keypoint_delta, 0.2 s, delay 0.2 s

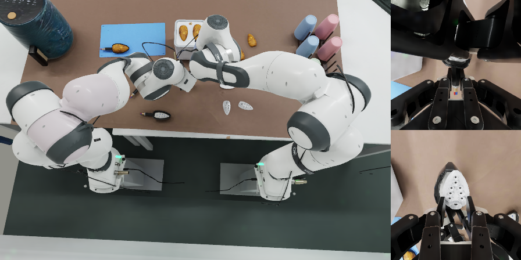R 3 1033 524, -20 98 -3, 3 -2 -100, 32. L -45 1072 528, 17 91 38, 15 36 -92, 15. Camera 1145, 0 97 24, 100 0 0

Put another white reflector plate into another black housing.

R495502503504499475502501538 L500500500498495514502505486
